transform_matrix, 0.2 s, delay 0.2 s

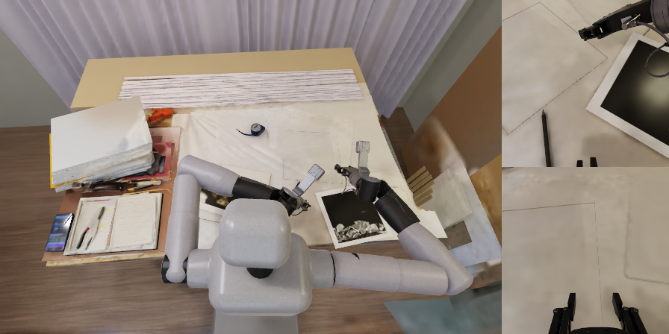R 462 -371 71, 72 2 -69, -9 -99 -12, 47. L 303 -180 76, 40 -39 -83, -70 -72 0, 9. Camera -149 19 1083, 52 1 -86, 1 -100 -1
right matrix: 0.685 -0.089 0.723 0.462 -0.150 -0.988 0.021 -0.371 0.713 -0.123 -0.691 0.071; gripper: 0.047
left matrix: 0.594 -0.698 0.399 0.303 -0.581 -0.716 -0.387 -0.180 0.556 -0.001 -0.831 0.076; gripper: 0.009

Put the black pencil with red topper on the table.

right matrix: 0.686 -0.089 0.723 0.462 -0.150 -0.988 0.021 -0.371 0.712 -0.123 -0.691 0.070
left matrix: 0.594 -0.698 0.400 0.310 -0.581 -0.716 -0.387 -0.159 0.557 -0.003 -0.831 0.073; gripper: 0.047
